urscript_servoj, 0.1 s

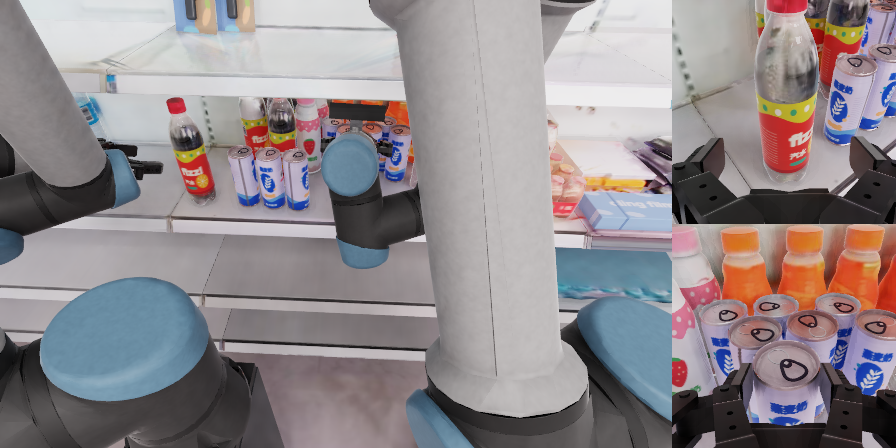R joints -156 -57 136 -233 -115 12, 490 20 133, 91 -6 -40, -7 -100 0, 46. L joints -144 -73 142 -188 -147 56, 382 417 147, 71 -53 -47, -59 -80 0, 85. Camera -151 39 501, 73 3 -69, 5 -100 1
servoj([-2.7215, -0.9949, 2.3765, -4.0597, -2.0144, 0.2117]) # right
rq_move(117) # right
servoj([-2.5142, -1.2778, 2.4725, -3.2756, -2.5729, 0.9788]) # left
rq_move(0) # left

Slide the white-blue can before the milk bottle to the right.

servoj([-2.7233, -0.9804, 2.3770, -4.0740, -2.0104, 0.2100]) # right
rq_move(45) # right
